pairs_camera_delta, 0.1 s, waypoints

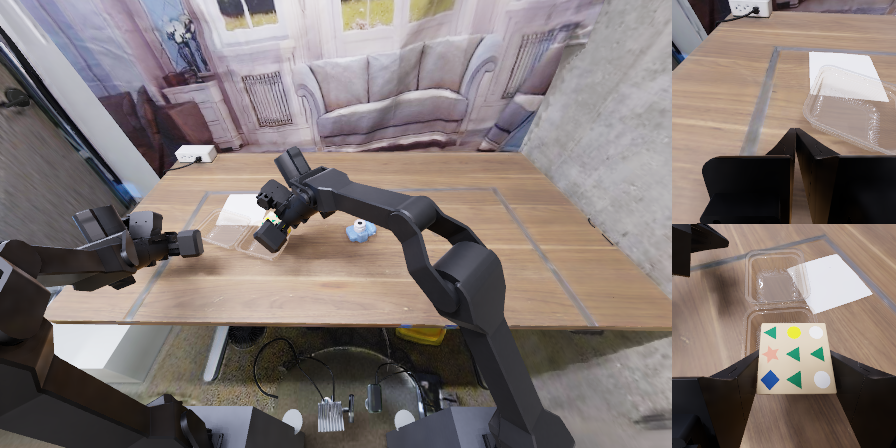R -155 3 607, -62 30 72, 40 -67 63, 51. L -412 41 619, -6 -17 98, 99 -9 5, 0. Camera 543, -2 -69 -72

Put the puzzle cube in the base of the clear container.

R: position x=-23 y=-4 z=+3 rotation rx=+0.0 ry=-2.5 rz=-2.8 grip=-8 | L: position x=+0 y=+0 z=+0 rotation rx=-0.3 ry=+0.4 rz=+0.5
